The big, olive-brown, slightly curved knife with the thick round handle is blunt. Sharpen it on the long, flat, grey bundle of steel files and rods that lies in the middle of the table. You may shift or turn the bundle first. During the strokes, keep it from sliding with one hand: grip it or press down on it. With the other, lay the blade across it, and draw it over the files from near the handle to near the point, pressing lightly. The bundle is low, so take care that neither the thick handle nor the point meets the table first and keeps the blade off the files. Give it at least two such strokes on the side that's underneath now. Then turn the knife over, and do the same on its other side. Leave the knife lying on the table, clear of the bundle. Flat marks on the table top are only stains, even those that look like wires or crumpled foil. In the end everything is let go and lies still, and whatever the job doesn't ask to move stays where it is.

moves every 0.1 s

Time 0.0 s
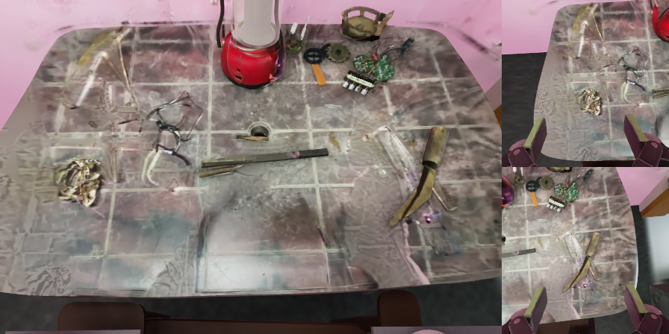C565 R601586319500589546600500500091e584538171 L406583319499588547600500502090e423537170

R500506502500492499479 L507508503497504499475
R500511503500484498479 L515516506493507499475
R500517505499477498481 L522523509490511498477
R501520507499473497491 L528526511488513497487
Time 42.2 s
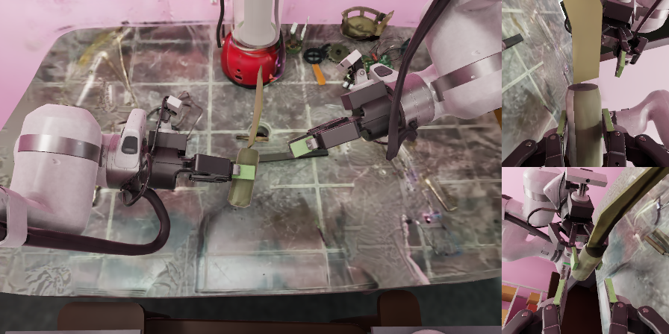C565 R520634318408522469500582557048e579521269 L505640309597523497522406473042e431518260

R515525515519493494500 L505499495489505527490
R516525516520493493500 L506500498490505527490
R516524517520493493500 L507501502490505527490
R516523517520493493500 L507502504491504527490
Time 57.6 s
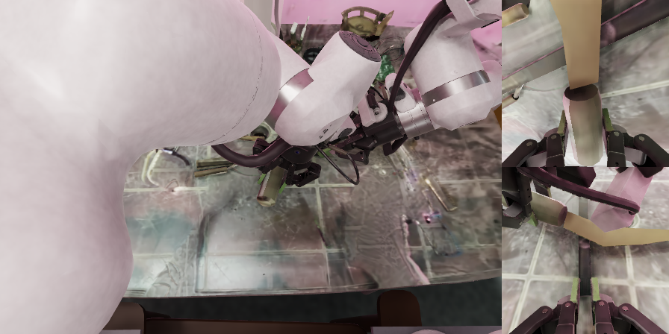C565 R543677340420559490486499599017e592534287 L515674318470593480591522464041e466537267

R504502497 L503500503498502499490
R504502497 L503500503498502499490
R504502497 L503500503498502499490
R504502497 L503501502
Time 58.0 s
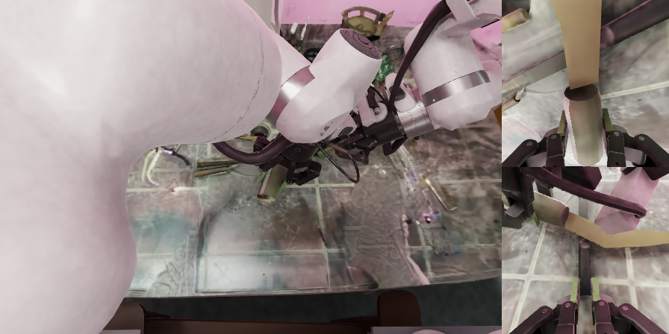C565 R543677340420559490486499599017e592534287 L515673319470593479590521462041e466537267

R504502497 L502501500
R504502497 L502501498
R504502497 L502500497
R504502497 L501500498
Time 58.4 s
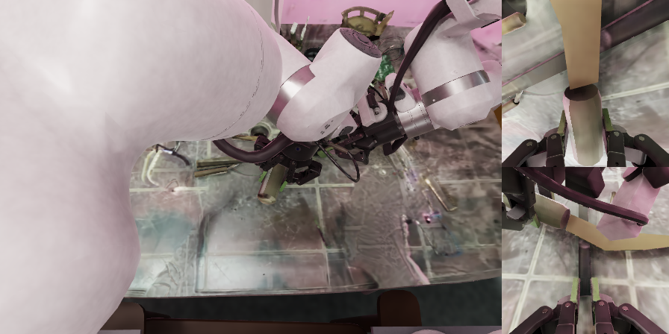C565 R543677340420559490486499599017e592534287 L515674319470593479590520461041e466538268

R504502497
R504502497
R504502497
R504502497 L494499500500500502490
R504502497 L488499501501500504490
R504502497 L489505502501501504490
R504502497 L491512503502501503490
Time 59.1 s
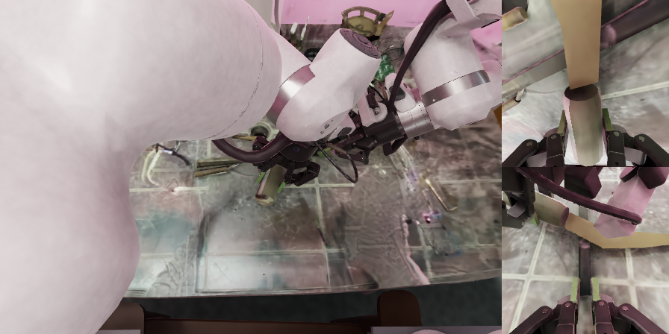C565 R543677340420559490486499599017e592534287 L514674319468592478589522461040e466538268

R504502497 L493512502502500502490
R504502497 L494511501
R504502497 L494506493501500502490
R504502497 L492503485500500502490
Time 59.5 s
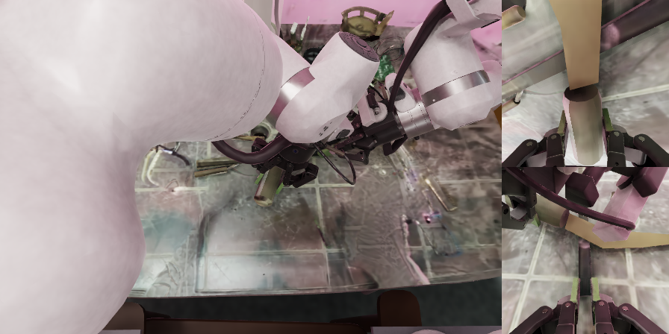C565 R543677340420559490486499599017e592534287 L514675319468592478589522461040e467539268

R504502497 L489501473499499503490
R504502497 L486499461497499503490
R504502497 L484497450497499503490
R504502497 L483495443496498503490
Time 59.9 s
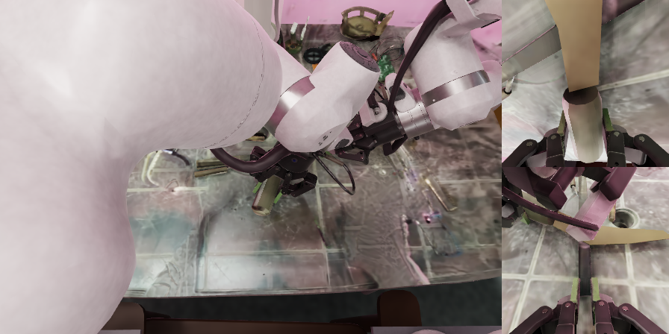C565 R543677340420559490486499599017e592534287 L512675312466591475589523459041e466537267

R504502497 L482495440497498503490
R504502497 L482495442497497502490
R504502497 L485495454498497501490
R504502497 L486495461499497500490
